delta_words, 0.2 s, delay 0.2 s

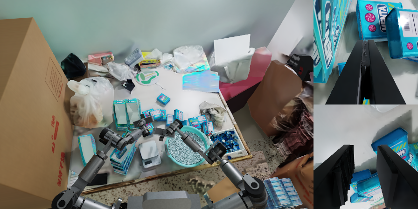R 40 1293 625, -18 91 38, -97 -23 9, 25. L -73 1315 756, 5 82 57, 94 -23 25, 0. Camera 1398, 1 82 57, 100 -1 0

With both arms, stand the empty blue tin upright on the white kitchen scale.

R left 39 down 37 near 2 tipaway 9 ccw 21 tipright 9 close 1 L left 1 down 2 near 1 tipaway 0
